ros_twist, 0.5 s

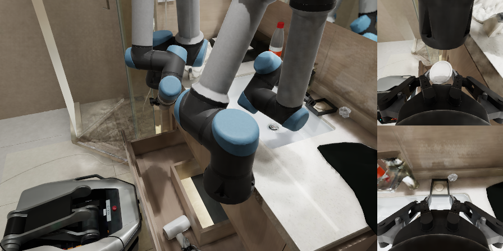R 436 -134 702, 76 -5 -65, -6 -100 0, 50. L -29 200 589, 11 70 -71, 99 -16 0, 54. Camera -293 -744 1270, 29 71 -64, 93 -37 0

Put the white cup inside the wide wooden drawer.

right_twist: {linear: {x: -0.004, y: 0.003, z: -0.001}, angular: {x: 0.00, y: 0.01, z: 0.00}}
right_gripper: {position: 0.050}
left_twist: {linear: {x: -0.063, y: 0.081, z: -0.260}, angular: {x: 0.01, y: 0.00, z: -0.11}}
left_gripper: {position: 0.014}
